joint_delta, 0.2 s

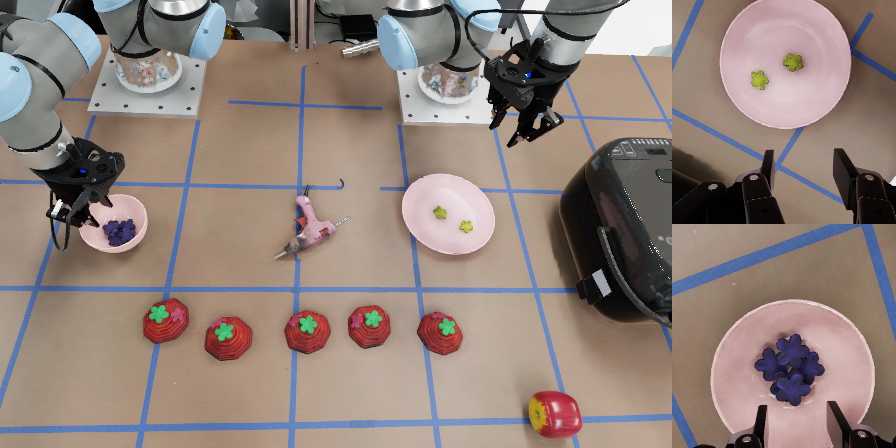R joints 72 -88 129 -133 -88 -90, 435 -370 83, 2 1 -100, 95 -32 2, 43. L joints -69 -66 -124 -78 89 80, 347 360 236, 0 0 -100, -86 -51 0, 44. Camera 857 11 802, -49 7 -87, 2 100 7

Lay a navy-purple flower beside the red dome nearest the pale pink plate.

R502521504480498507494 L500500500500500500499
